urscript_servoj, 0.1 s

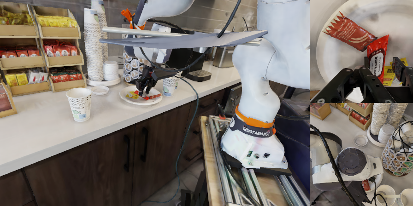R joints 47 34 -67 -141 73 152 -45, 436 -242 29, 19 -12 -97, 58 81 1, 43. Camera 267 536 397, 12 -88 -47, -98 -18 9
servoj([0.8194, 0.5888, -1.1704, -2.4678, 1.2753, 2.6535, -0.7838])
rq_move(132)

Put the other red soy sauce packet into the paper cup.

servoj([0.7669, 0.6318, -1.1115, -2.4389, 1.3140, 2.6605, -0.8062])
rq_move(131)
